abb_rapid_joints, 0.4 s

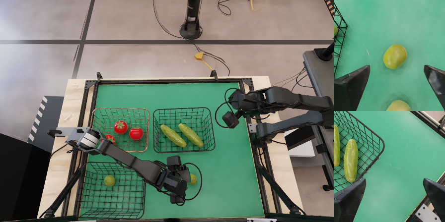R joints -4 59 67 -79 19 41, 69 -273 223, 35 30 -89, 66 -75 1, 79. L joints -27 130 106 -36 -19 -26, -197 -59 85, 8 -58 -81, -100 -9 -3, 75. Camera -309 12 1033, 43 0 -90, -2 -100 -1
T_ROB_R: MoveAbsJ [-4.3,58.7,67.0,-79.1,19.1,41.0], vmax, fine, tool0;
T_ROB_R: g_MoveTo 78.8;
T_ROB_L: MoveAbsJ [-26.6,130.2,105.9,-35.9,-18.7,-25.7], vmax, fine, tool0;
T_ROB_L: g_MoveTo 75.2;

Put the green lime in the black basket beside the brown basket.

T_ROB_R: g_MoveTo 79.8;
T_ROB_L: MoveAbsJ [-24.8,137.6,109.3,-31.3,-17.1,-23.9], vmax, fine, tool0;
